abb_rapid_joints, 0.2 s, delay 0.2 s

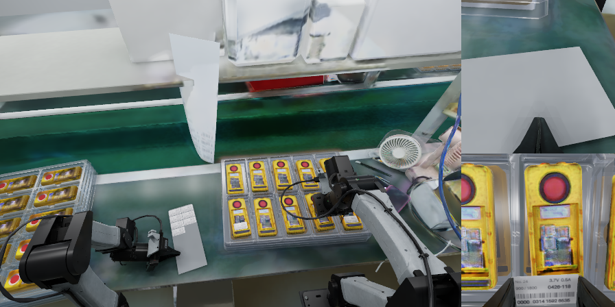R joints 0 67 54 -60 1 -1, 239 -317 136, 29 -3 -96, 0 -100 3, 44. L joints 5 101 27 -22 63 95, 191 176 14, 2 -90 -44, -100 -4 3, 0. Camera -104 -10 847, 65 -4 -76, -9 -100 -3
T_ROB_R: MoveAbsJ [-0.3,66.7,53.6,-59.9,1.4,-1.0], vmax, fine, tool0;
T_ROB_R: g_MoveTo 43.6;
T_ROB_L: MoveAbsJ [4.8,101.0,27.1,-22.4,63.4,95.3], vmax, fine, tool0;
T_ROB_L: g_MoveTo 0.0;

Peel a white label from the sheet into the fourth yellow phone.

T_ROB_R: MoveAbsJ [-6.0,71.4,52.3,-58.8,-1.6,-7.3], vmax, fine, tool0;
T_ROB_R: g_MoveTo 39.4;
T_ROB_L: MoveAbsJ [4.7,101.7,27.2,-21.3,57.9,95.9], vmax, fine, tool0;
